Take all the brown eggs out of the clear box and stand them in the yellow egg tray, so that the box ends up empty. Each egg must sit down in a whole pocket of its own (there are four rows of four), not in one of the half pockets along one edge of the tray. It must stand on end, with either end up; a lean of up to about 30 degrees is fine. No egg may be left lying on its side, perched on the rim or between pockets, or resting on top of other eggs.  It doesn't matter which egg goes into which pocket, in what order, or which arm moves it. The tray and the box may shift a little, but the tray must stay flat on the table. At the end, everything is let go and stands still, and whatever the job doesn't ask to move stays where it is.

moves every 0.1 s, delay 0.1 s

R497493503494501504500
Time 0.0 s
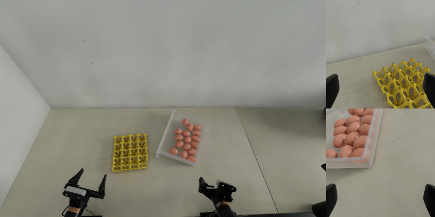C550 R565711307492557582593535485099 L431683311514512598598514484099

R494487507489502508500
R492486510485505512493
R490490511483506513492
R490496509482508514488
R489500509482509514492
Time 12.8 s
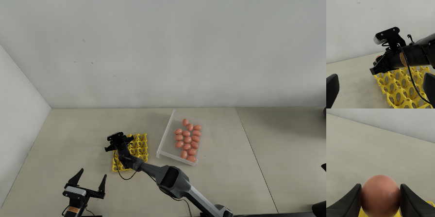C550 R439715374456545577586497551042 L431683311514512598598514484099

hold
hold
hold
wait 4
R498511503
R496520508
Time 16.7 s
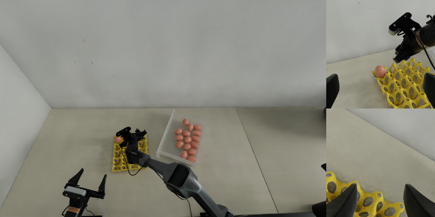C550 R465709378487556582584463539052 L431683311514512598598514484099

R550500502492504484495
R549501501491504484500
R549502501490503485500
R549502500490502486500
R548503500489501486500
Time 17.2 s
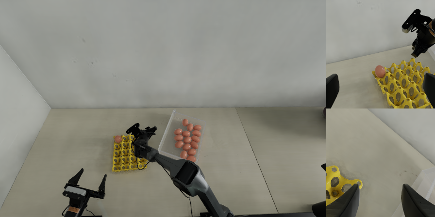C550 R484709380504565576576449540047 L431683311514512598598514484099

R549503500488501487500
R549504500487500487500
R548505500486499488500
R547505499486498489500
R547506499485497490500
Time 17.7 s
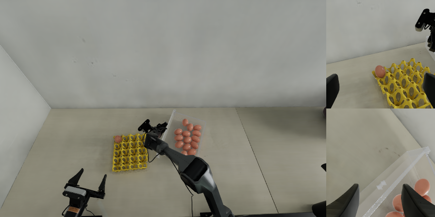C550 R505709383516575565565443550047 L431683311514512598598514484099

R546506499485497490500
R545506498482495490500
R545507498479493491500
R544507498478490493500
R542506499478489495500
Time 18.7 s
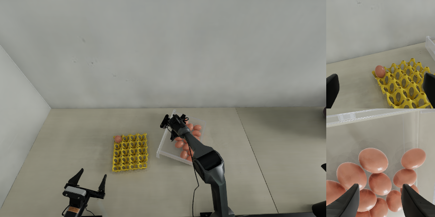C550 R536713386521592532541462583047 L431683311514512598598514484099

R512508497490493501500
R509508497491493502500
R508507498491492503500
R508507498492493503500
R507506498492494502500
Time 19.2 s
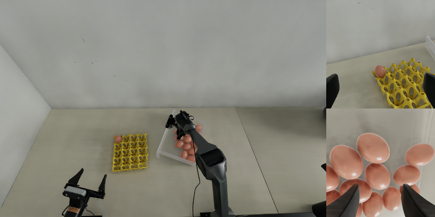C550 R541715386518595524533471590047 L431683311514512598598514484099

R503505498494496502500
R502506497494496502500
R502507497493494503500
R502507497493494503500
R501506497495496503500
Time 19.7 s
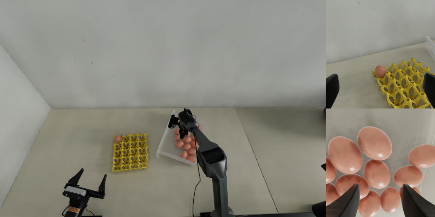C550 R543717387514597519527478594047 L431683311514512598598514484099

R499504497497498502500
R497503497
R497502497
R497502497
R497502497
R498502498
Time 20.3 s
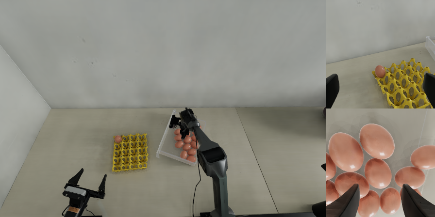C550 R544717386514598517526480595047 L431683311514512598598514484099

R498502499
hold
hold
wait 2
R503511502497495496500
R506521504495490493500
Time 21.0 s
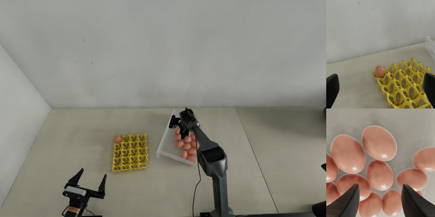C550 R543718386513598516525481595047 L431683311514512598598514484099

R505520504495490494500
R506520504496491494500
R505517504497493494500
R506515505498494495500
R505511504499495496500
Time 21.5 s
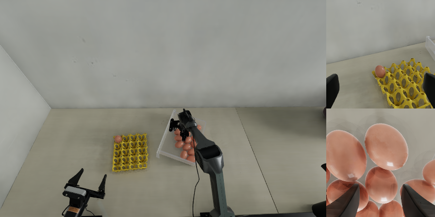C550 R544727387518598511514486598047 L431683311514512598598514484099

R503509503500497497500
R503507504
R503508504
R502509504
R502507503
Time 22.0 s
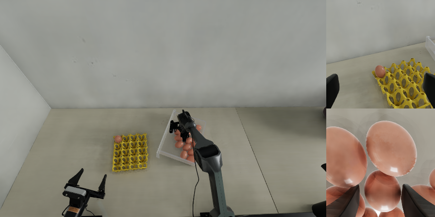C550 R545730388520598510511488599047 L431683311514512598598514484099

R503507503
R503507503
R503507502
R503505501
R503504501
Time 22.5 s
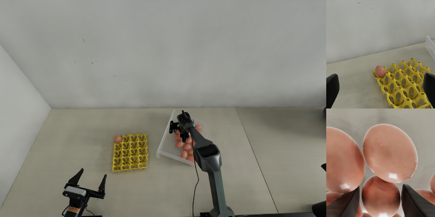C550 R545732388520598511510487599047 L431683311514512598598514484099

R503504501
R503504501500500499495
R503504501500500499495
R503503501500500499492
R502501501500500499492
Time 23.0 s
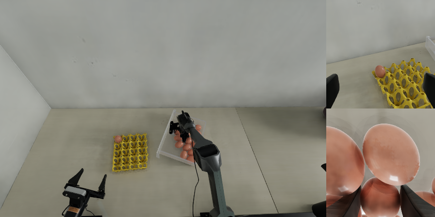C550 R545733388520597510510487599043 L431683311514512598598514484099

R502501500500500500495
R501501500500500500495
R501501500500500500506
R500492498
R500483497
R500471494502499501500
R499460493505499502500
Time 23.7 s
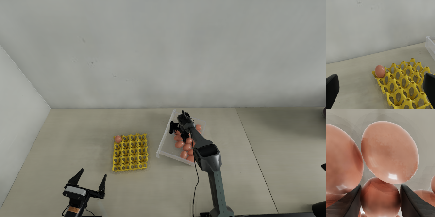C550 R546731388520597511510487599042 L431683311514512598598514484099

R489455493506498507500
R479457495506498511500
R466466494504498516500
R457473494503499518500
R458479494502499517500
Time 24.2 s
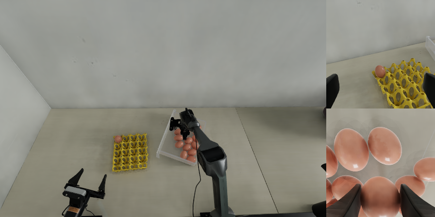C550 R541719386510598516511483598042 L431683311514512598598514484099

R455481495502499517500
R451482496501498518500
R451482496501498518500
R449481497501498518500
R447482498500498519500
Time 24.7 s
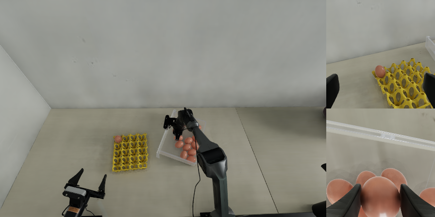C550 R526715384489598515515487598042 L431683311514512598598514484099

R449482498500498518500
R448485497498498518500
R447488496497498518500
R448489495497498517500
R448489493496497517500
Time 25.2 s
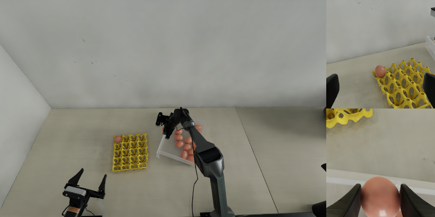C550 R509712383468594512517493598042 L431683311514512598598514484099

R447489493495496518500
R448489494495496517500
R448489493496496518500
R447489491496496518500
R449489492497497518500
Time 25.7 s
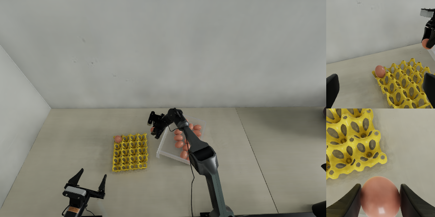C550 R491712382449586505516504599042 L431683311514512598598514484099

R448489494499497519500
R447488495500498519500
R450488496501499519500
R450488496501499520500
R452488497501499520500
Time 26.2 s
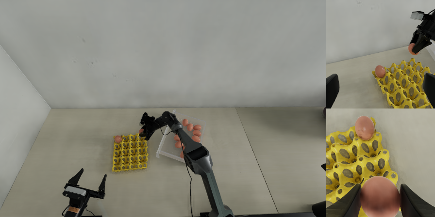C550 R473713379431573501513511598042 L431683311514512598598514484099

R457490496501499518500
R463491496501499517500
R469490497501499517500
R474490497501498515500
R478491496500498513500
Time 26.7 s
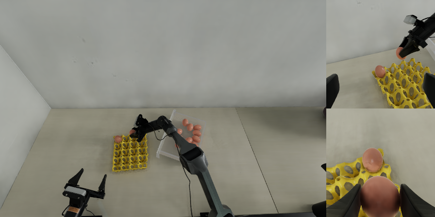C550 R458714378416555501511515598042 L431683311514512598598514484099

R482491496500499510500
R484490497501499510500
R485490498501499512500
R485492496501499513500
R486494496500499513500
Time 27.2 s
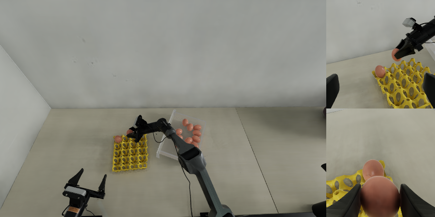C550 R455715379411546501510517598042 L431683311514512598598514484099

R487494496501499511500
R489492496501499508500
R491490496501498505500
R493489496501498504500
R493488496501498503500
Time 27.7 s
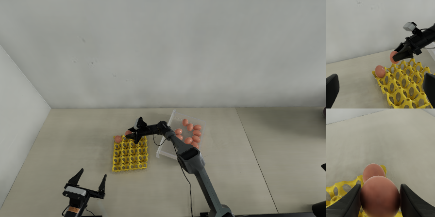C550 R453717379408539502509518598042 L431683311514512598598514484099

R493487496501498503500
R493486495501498504500
R494488496501498503500
R496491496
R498493497
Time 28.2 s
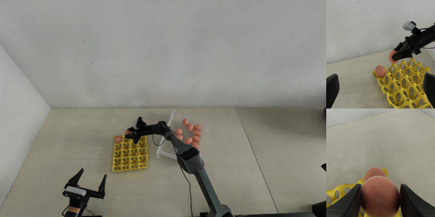C550 R452715378407537501508518598042 L431683311514512598598514484099

R499495498
R500496500
R500497500
hold
hold
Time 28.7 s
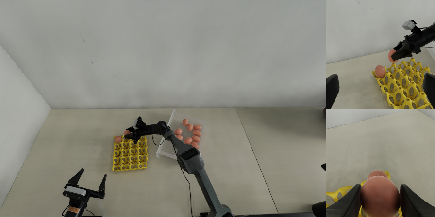C550 R451714378407536500507518598042 L431683311514512598598514484099

hold
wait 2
R496510500503499500500
R493518500505499500500
R492518499505499499500
R493522500504499499500
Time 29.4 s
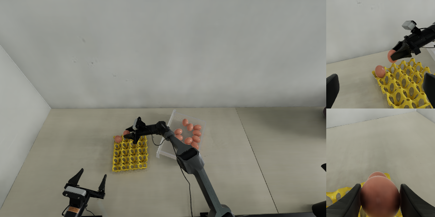C550 R450715377406535500505514599042 L431683311514512598598514484099

R495522502503500499500
R496521503503501499500
R498517503
R499515504
R500515503
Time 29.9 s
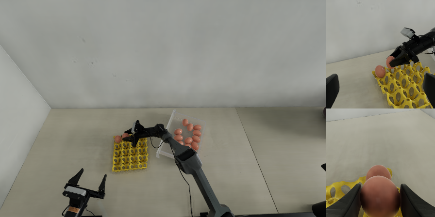C550 R448720377406535500503509600042 L431683311514512598598514484099

R500517503
R501515503
R501514503
R501513503
R501512503
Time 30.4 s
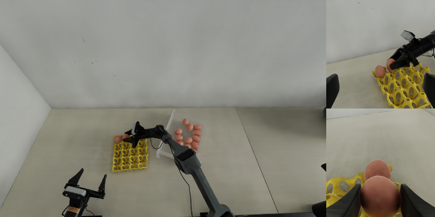C550 R448723377406535500503509600042 L431683311514512598598514484099

R501512503
R501510503499501499514
R501509503499501499506
R501508502
R501509501
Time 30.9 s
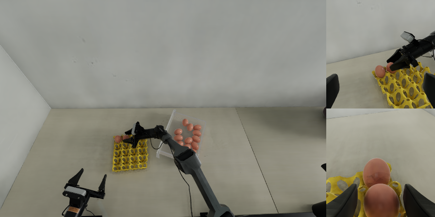C550 R448724377406535500503509600050 L431683311514512598598514484099

R501508501
R501507501
R501504501
R500502501
R500502501
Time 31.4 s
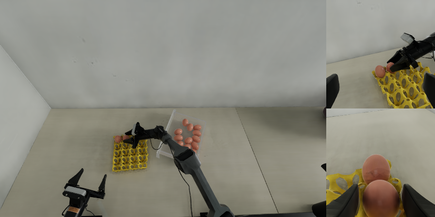C550 R448725377406535500503509600049 L431683311514512598598514484099

hold
hold
R502494502500500499508
R504486503500500499508
R506475503501500500505
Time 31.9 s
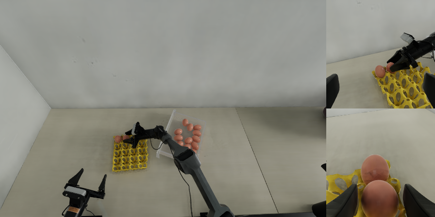C550 R448725377407536500504510599053 L431683311514512598598514484099

R507465503
R514460504498503501500
R521462504494507501500
R529471504489511500500
R533478506486515500500
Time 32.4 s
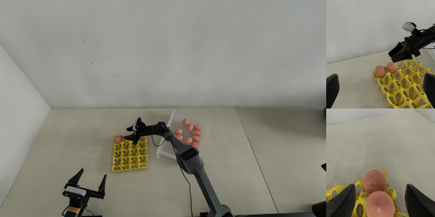C550 R453714378407537504510515598056 L431683311514512598598514484099

R536483508484518500500
R537485508483520501500
R538487508483520501495
R538489507483520501495
R538490507483519501493
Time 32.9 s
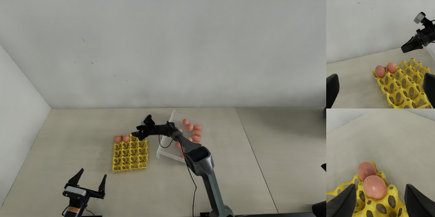C550 R466711380411542517533535588053 L431683311514512598598514484099

R539491507483519501500
R539492506483519501500
R539493506484519501500
R539495505484519500500
R539496505484519500500
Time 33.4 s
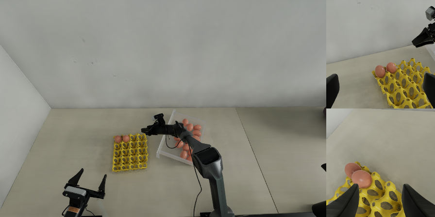C550 R482709383418548531556555562048 L431683311514512598598514484099

R539497504484519500500
R539498504483518499500
R539499504483518499500
R540500504483518499500
R540501503483519499500
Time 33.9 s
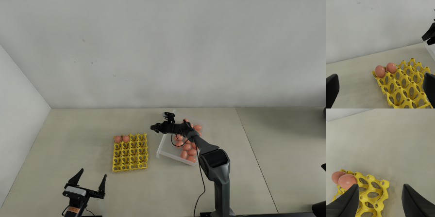C550 R496710385427557538568565533048 L431683311514512598598514484099

R540501503484519499500
R540502503484519499500
R540502503483519499500
R540502503483519499500
R539501504483518499500
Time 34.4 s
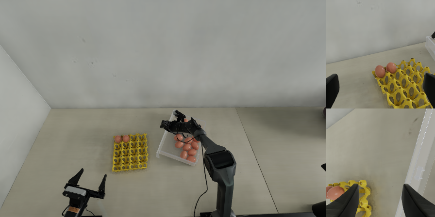C550 R511712386439568540573568497048 L431683311514512598598514484099

R538500504484518500500
R538501502484518500500
R535504501483518499500
R532505500483516499500
R522504500487511499500
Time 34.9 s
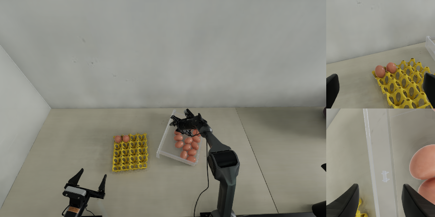C550 R525713388450578538569563463048 L431683311514512598598514484099

R519506499488511499500
R516506499488511499500
R515505499488511499500
R514505499488511499500
R513505499488511499500
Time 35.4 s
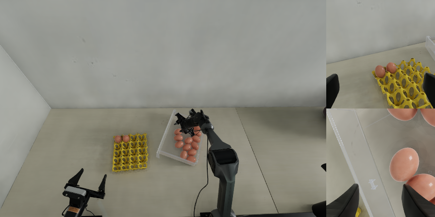C550 R531715389457584533561554442048 L431683311514512598598514484099

R512505498488511500500
R510503498491508500500
R509504498489510499500
R509505498486514499500
R508505497486514499500
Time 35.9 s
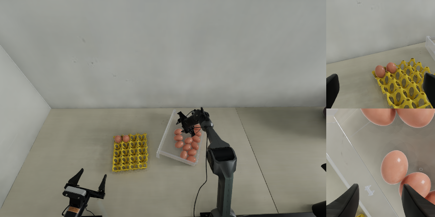C550 R534716390461588527552545427048 L431683311514512598598514484099

R505504496487512499500
R503503496492506499500
R502501497496503499500
R501500497
R501499497
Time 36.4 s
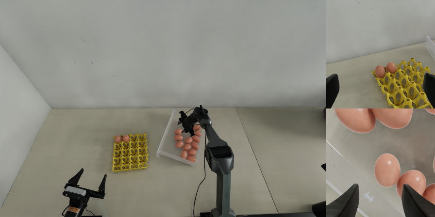C550 R535718390465591521541535416048 L431683311514512598598514484099

R501499497
R501500497
R501499498
R501499498
hold
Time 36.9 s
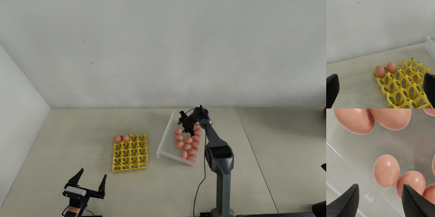C550 R536718390466592521541534415048 L431683311514512598598514484099

hold
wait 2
R498510502497498500500
R497519504494496501500
R497519504494496501500
R497522502496497501500
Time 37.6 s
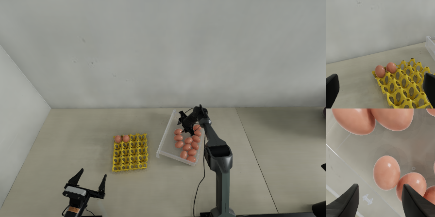C550 R535720390465592517543532415048 L431683311514512598598514484099

R496521502498498501500
R496519504
R496516505
R496514506500499502500
R495512505499499502500
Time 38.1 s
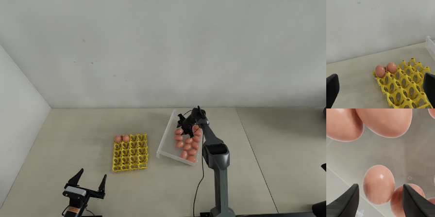C550 R535728390465593511545527415048 L431683311514512598598514484099

R495511505498499502500
R495510503497499501500
R496508502
R496508500
R496509500
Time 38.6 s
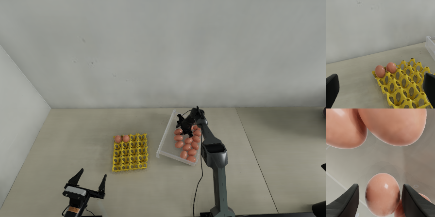C550 R534730391465593510546526415048 L431683311514512598598514484099

R497507501
R498506501499500501500
R498505501
R498504502
R498503501499500501495
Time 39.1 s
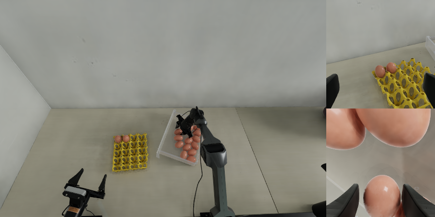C550 R534732391465593509547526415048 L431683311514512598598514484099

R498503500498500501495
R498503500498500501492
R499502500499500501492
R499501500499500501492
R499501500499500500495
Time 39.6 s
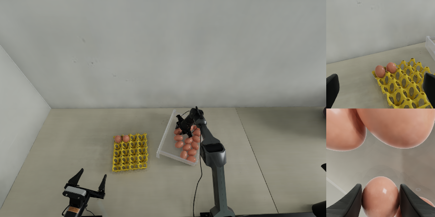C550 R533732392464593508547525415041 L431683311514512598598514484099

R499501500499500500495
R500501500499500500506
hold
R501492498503501500500
R502483496506502500500
